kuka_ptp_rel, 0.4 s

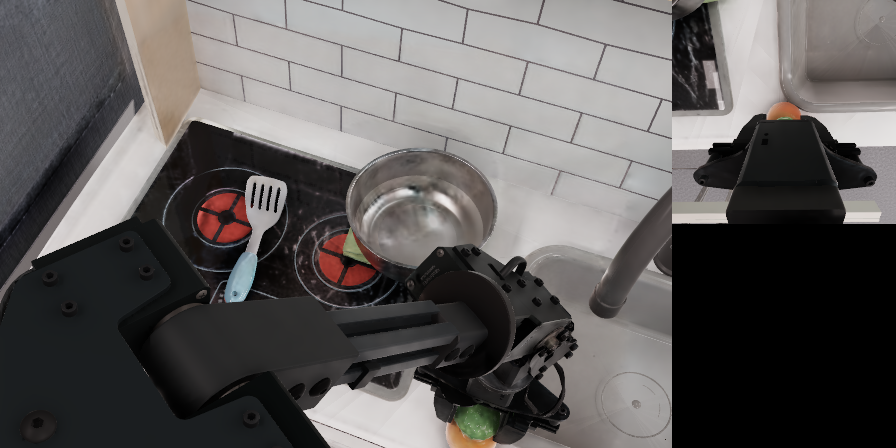R joints -30 11 34 4 45 -33, 238 -132 36, 2 0 -100, 1 -100 0, 31. Camera 6 -123 602, 50 22 -84, 40 -92 0

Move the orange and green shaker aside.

PTP_REL {A1 9.60, A2 -5.26, A3 2.94, A4 -0.25, A5 1.71, A6 9.96}
GRIP(20.1)
